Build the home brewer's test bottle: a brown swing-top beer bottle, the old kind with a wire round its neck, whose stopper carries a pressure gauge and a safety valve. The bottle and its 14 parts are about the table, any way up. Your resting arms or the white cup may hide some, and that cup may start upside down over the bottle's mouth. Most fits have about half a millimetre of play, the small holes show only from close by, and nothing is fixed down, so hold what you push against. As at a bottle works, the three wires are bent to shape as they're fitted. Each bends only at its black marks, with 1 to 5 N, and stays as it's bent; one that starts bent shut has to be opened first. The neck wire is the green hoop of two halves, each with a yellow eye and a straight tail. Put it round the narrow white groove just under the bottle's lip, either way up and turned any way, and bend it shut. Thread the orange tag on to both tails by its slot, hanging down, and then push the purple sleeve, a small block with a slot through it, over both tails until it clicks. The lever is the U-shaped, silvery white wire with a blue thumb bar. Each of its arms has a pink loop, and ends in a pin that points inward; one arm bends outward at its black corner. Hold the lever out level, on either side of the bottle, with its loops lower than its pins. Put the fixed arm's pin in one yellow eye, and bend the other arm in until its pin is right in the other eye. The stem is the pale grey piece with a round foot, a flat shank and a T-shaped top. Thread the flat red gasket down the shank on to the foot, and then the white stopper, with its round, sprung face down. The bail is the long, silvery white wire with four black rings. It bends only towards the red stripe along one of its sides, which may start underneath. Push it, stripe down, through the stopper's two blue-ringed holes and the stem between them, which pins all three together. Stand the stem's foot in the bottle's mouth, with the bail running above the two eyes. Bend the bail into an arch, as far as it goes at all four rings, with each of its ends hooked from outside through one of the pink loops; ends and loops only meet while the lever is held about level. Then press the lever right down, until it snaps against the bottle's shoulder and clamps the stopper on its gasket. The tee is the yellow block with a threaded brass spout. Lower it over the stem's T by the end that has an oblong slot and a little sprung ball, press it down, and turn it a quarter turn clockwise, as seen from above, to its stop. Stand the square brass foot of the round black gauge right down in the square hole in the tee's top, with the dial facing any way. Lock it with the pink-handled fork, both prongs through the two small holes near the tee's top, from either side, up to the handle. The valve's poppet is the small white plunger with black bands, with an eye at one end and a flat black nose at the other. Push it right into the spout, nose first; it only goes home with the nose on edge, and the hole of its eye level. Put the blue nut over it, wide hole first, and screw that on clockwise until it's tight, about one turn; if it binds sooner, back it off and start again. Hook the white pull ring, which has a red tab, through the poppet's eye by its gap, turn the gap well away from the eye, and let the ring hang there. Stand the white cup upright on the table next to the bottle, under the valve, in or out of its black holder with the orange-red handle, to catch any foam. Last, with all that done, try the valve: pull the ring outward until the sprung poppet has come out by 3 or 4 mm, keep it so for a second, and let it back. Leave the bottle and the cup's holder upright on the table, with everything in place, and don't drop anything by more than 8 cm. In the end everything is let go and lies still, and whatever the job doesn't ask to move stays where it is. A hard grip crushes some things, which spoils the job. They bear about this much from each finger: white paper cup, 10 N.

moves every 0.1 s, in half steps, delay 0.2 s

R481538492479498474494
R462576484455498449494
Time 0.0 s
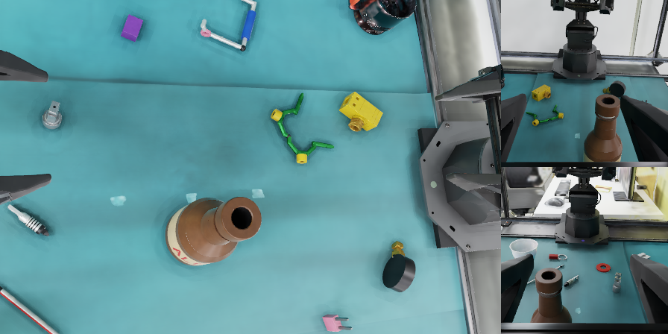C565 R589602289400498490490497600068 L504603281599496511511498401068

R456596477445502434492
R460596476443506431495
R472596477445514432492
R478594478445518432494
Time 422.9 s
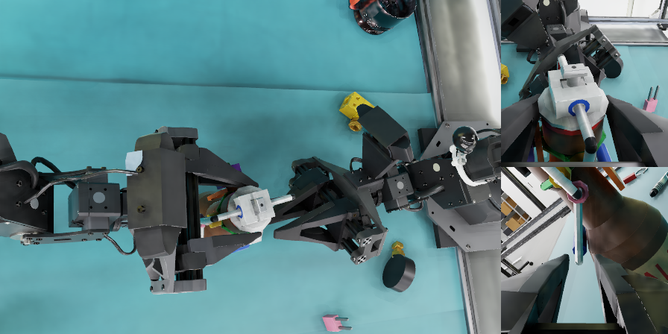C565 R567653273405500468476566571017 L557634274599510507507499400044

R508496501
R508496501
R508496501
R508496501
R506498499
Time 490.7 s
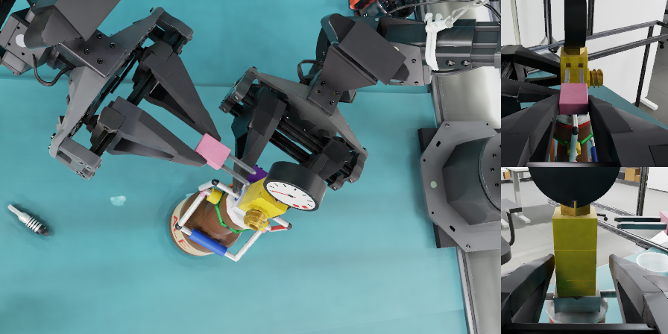C565 R551624273451490414413501550038 L538617283586498450450499414019

hold
hold
hold
R500500498500500500462
R500500500500500500462
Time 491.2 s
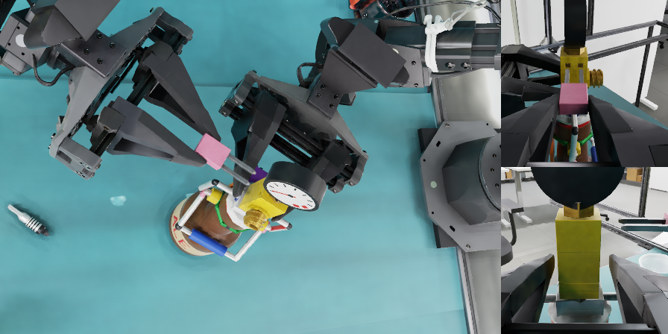C565 R551624272451490413413501549038 L538617283586498450450499414019

R500500500500500500475
R500500502500500500475
R500500502500500500475
R500502502
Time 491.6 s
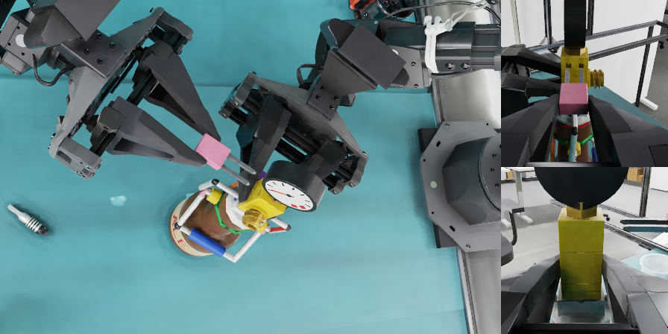C565 R551624272451490413413501549026 L538617283586498450450499414019

R500504502
hold
hold
R500504502
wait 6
L504498496502500502508
L508498497505500507500
L509498495505502507500
L509494493507502507500
L505490490506502503500
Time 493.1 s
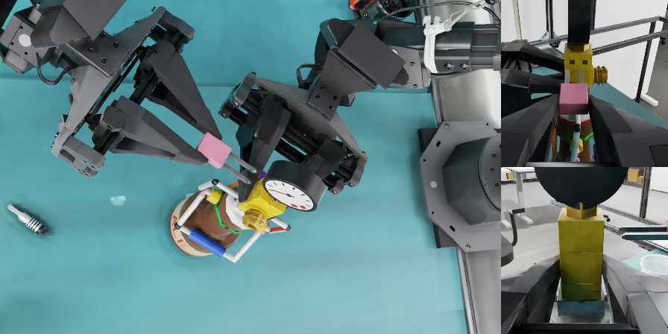C565 R551624272451490413413500549026 L539618284587502450450498413020

L503490492
L501490492
L501490494
L501490494
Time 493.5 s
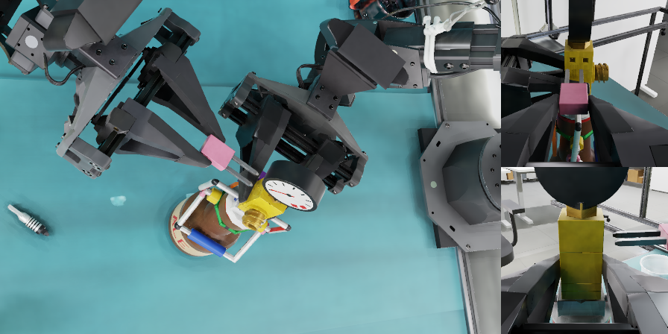C565 R551624272451490413413500549026 L540618283586505450450498414020

L501490494
L501492494
L500494498
hold
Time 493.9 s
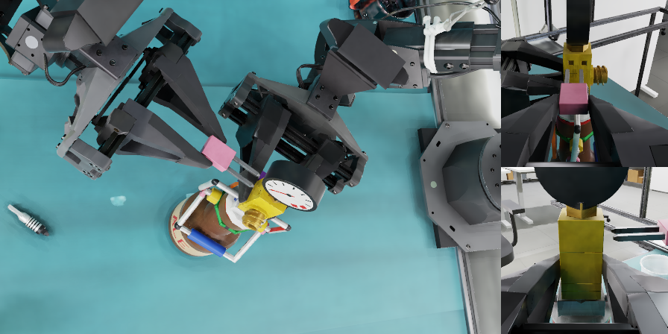C565 R551624272451490413413501549026 L540617283586505450450499414020

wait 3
L502500500
hold
L502500496
L504500498
L504500498
L504500498
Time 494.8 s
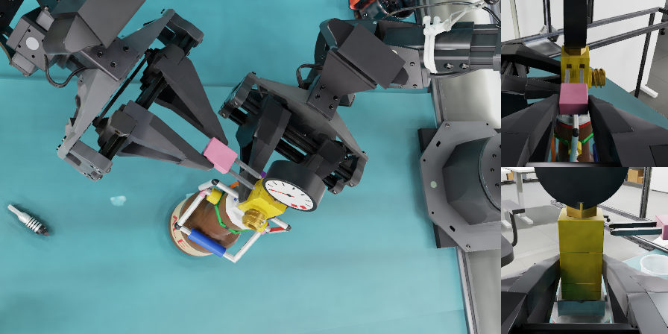C565 R551624272451490413413501549026 L540617282586505449449499414020

L504500498
L504502498
L504502500
L504502500
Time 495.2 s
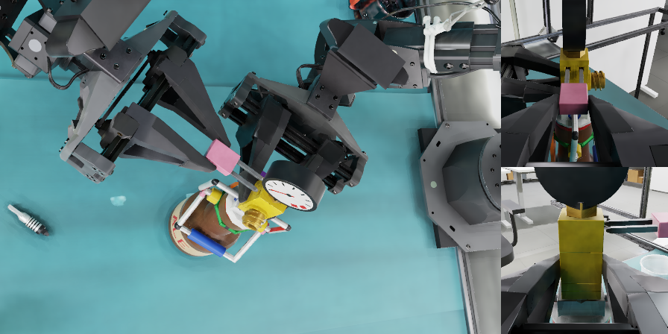C565 R551624272451490413413501549026 L540616282586505449449499414020

L506502501
L506504499
L506504499
L504506496
L506504497
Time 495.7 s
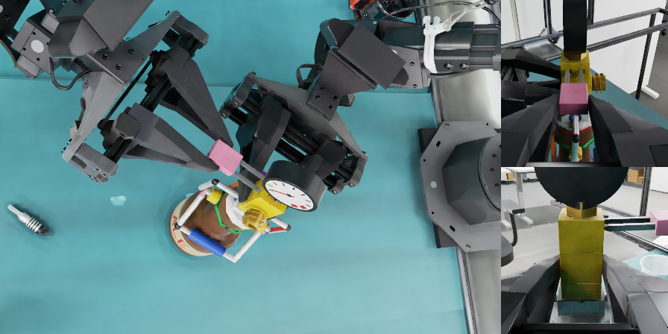C565 R551624272451490413413500549026 L541616282586504449449500414020

L507506495
L507504495
L507506493
L507504493
L507506495
L507506493
L507506493
R498500504 L505506494
R498500504 L505504494
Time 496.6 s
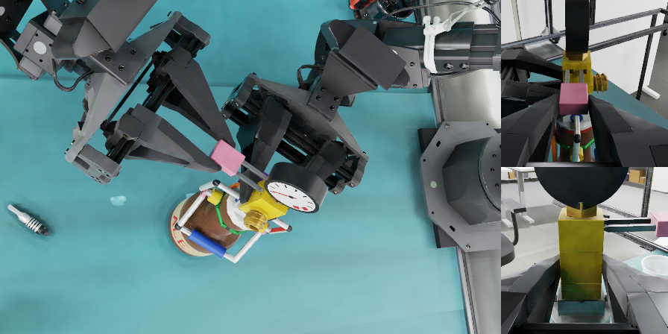C565 R552624272452490413412500548026 L541616282586504450450499413020

L504504496
L504504496
R496500502 L505504494
R496500504 L502504496
R496500502 L502506496
R496500502 L502504496
R496500502 L502504496
R496500504 L502504496
R496500504 L502504496
R496498504 L502504496
R496500502 L502504496
R496500502 L500504496
R496500504 L498504498
R496498504 L496504500
R496500504 L494504501
R496498502 L494502503
R498500502 L492502503
R498500504 L492502501
R498500504 L492504501
L492504501
L492504501
L494504501
L494504499
L494504501
L496502502
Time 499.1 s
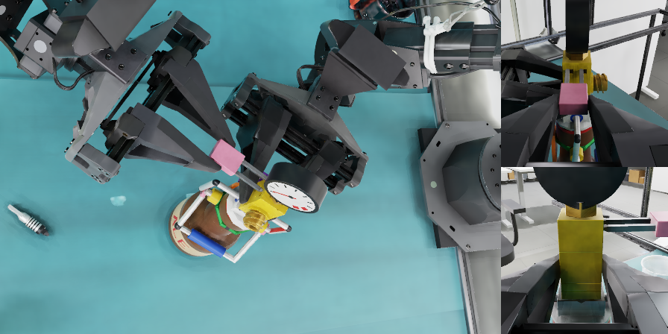C565 R551624272452490413413500548026 L541616282586504449449499414020

hold
hold
hold
hold
